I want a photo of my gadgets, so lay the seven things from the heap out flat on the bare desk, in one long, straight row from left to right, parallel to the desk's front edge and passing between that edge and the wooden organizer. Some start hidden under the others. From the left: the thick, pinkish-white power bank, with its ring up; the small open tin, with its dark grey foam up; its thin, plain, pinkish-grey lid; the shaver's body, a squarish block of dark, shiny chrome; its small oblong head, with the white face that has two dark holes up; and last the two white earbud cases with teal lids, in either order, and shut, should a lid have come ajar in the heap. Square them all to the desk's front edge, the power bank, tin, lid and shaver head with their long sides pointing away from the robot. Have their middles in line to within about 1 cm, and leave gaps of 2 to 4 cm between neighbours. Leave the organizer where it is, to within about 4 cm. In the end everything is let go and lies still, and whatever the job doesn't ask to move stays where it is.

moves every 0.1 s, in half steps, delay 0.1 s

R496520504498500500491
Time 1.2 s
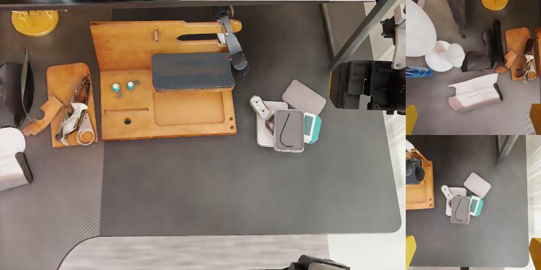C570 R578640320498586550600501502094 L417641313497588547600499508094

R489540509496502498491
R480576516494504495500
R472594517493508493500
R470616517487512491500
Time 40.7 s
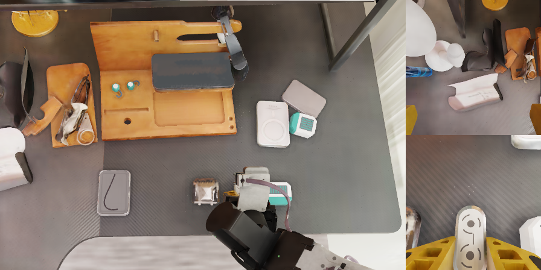C570 R543716295496571570600501504021 L417641313497588547600499508094

R502496504
R500498502
R500498502
hold
R502498504
R500492502500502500514
R500488502500502500511
R487462513502502500506
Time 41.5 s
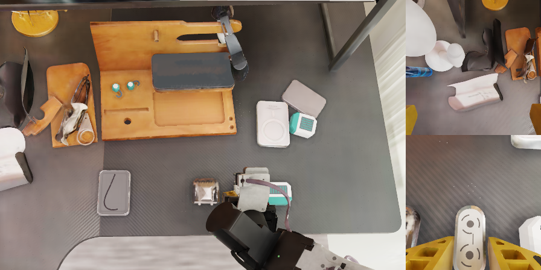C570 R544716295497572570600500504029 L417641313497588547600499508094

R469436527
R479412524505500507536
R501402510503498506536
R535418536491472505517
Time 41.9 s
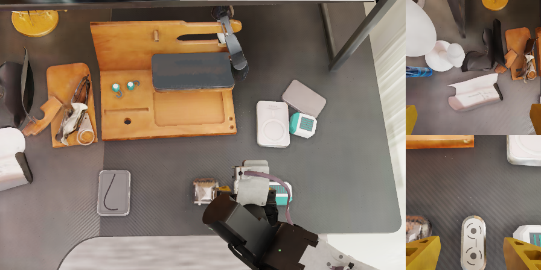C570 R543708296499573569600497504060 L417641313497588547600499508094

R549430569481448506500
R552458582466406495500
R526476577459368490500
R516486582457346490500
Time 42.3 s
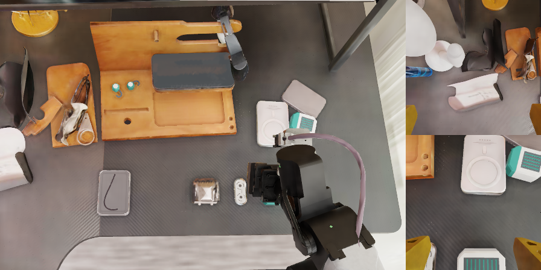C570 R559699306497581559600498508068 L417641313497588547600499508094

R523482591461340490500
R539478609473340489500
R556476624484342484500
R562502621496362483500
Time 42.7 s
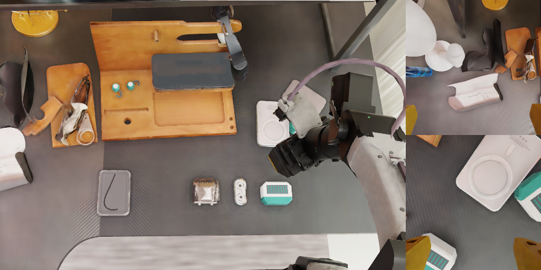C570 R567700316478596517577506564068 L417641313497588547600499508094

R561526607504386482500
R540540560505426488500
R525546533505456494500
R511528515504478500500
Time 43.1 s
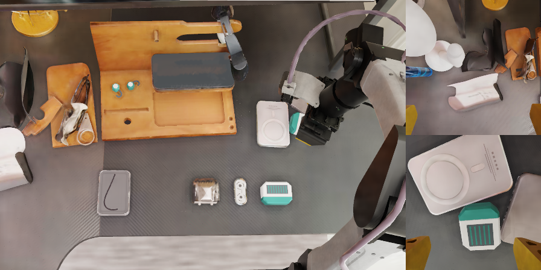C570 R576705331480598502535505594068 L417641313497588547600499508094

R505514511504490502500
R502506504502494504500
R500506504
R500504504
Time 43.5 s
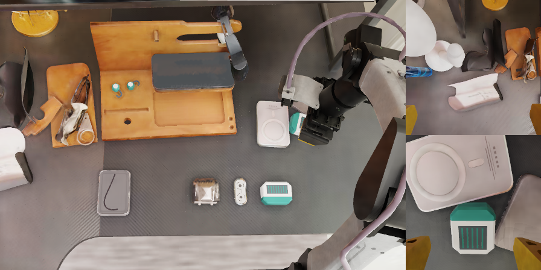C570 R577707332481598502528503596068 L417641313497588547600499508094

R500504504
R498504504
R495502506
R495500506
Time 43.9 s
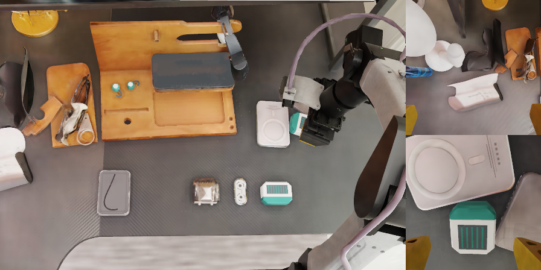C570 R577708331481598502528504596068 L417641313497588547600499508094

R495498506
R498496504
R500496504
R502498504
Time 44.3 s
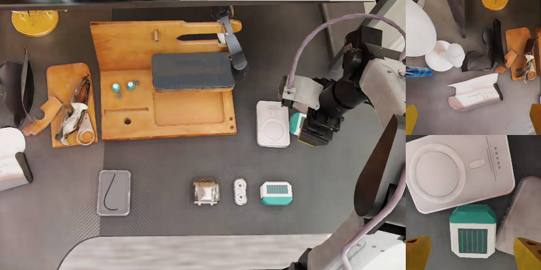C570 R577708332479598502528504596068 L417641313497588547600499508094

R502498504
R502498502
hold
hold
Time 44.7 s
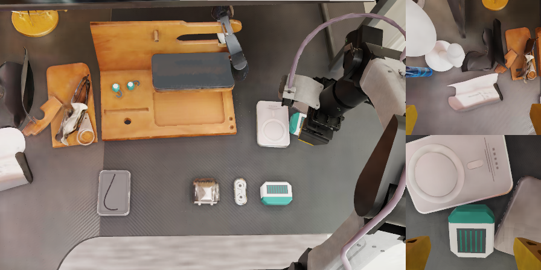C570 R577708332479598502528504596068 L417641313497588547600499508094

hold
R500512500
R502526498
R501534492
R498540480494500499500
R495540473492500501500
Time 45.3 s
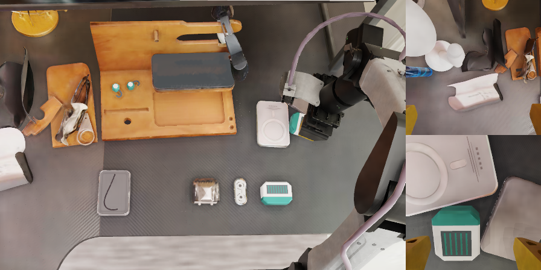C570 R578710335480598507528499596068 L417641313497588547600499508094

R495538471490500501500
R495530471490500501500
R495524471490500501500
R495524471490500501495
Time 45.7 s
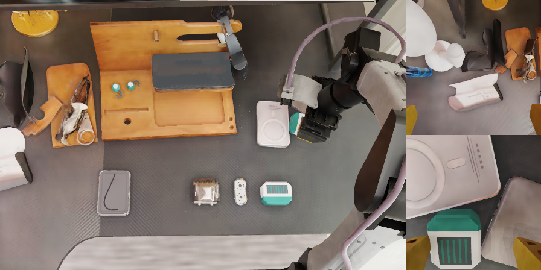C570 R578712335480598507528499596068 L417641313497588547600499508094

R495524471490500501495
R495524471490500501490
R497524472490500501490
R497524474490500499490
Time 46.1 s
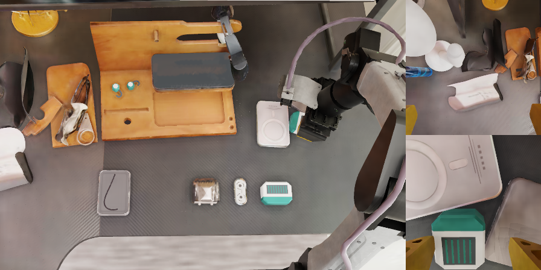C570 R577712335479598506528500596058 L417641313497588547600499508094

R498524476490500499490
R498522476490500497490
R500522478492500497490
R500522478492500497490
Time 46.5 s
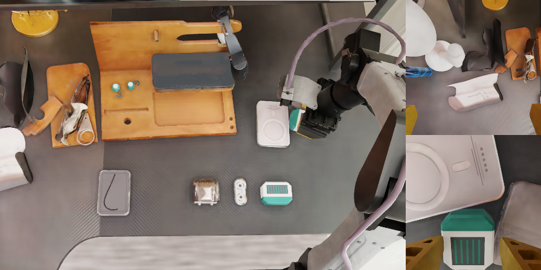C570 R577712334478597506528500596043 L417641313497588547600499508094

R500522476490500497490
R502522476490500495490
R502522478490500495490
R502522480492500495490
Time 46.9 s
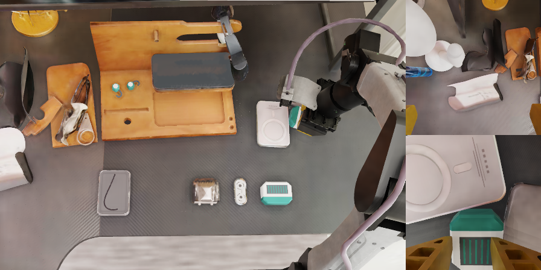C570 R576712334477597506528500596028 L417641313497588547600499508094

R502522480492500497490
R502522480492500497490
R504522482492500495490
R504522482490500495492
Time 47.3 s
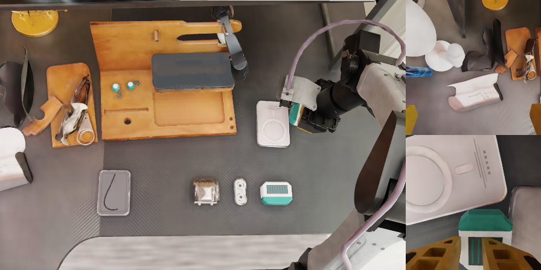C570 R576712334477597507528500596014 L417641313497588547600499508094

R504522480490500495494
R504522480490500495495
R504522480490500495495
R504522480490500495500
